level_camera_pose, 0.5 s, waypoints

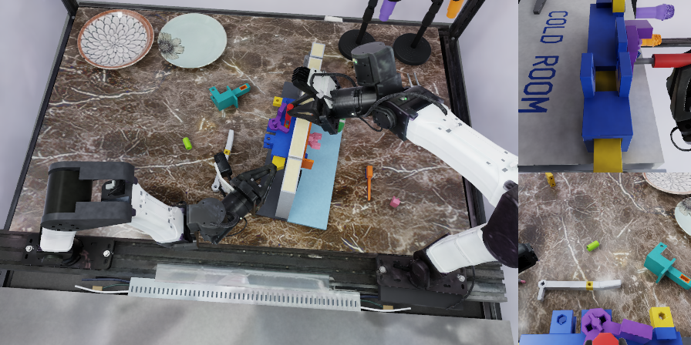R 87 698 434, -84 51 19, 22 -1 98, 12. L 41 781 332, 68 -1 73, 0 -100 0, 16. Camera 926, 2 92 39, 100 -2 0
R522674359416551519522499598012 L510695333568499573500400500016

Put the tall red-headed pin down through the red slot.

R522674359416551519522500598000 L511695335568500573500400500000
